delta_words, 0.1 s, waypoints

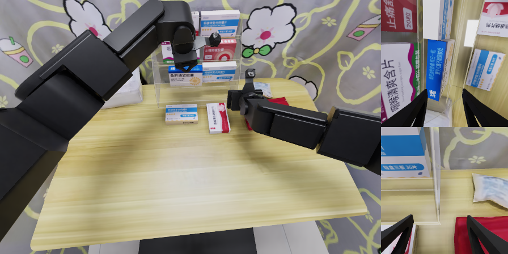R 187 505 440, -2 58 81, 100 0 2, 72. L -19 378 468, 4 95 31, 16 30 -94, 47. Base. Camera 577, -1 86 51, 100 1 0

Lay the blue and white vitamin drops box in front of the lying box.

R left 3 down 1 away 7 tipaway 0 close 4 L left 5 down 4 away 7 tipnear 1 cw 1 tipleft 2 open 1 B500500500
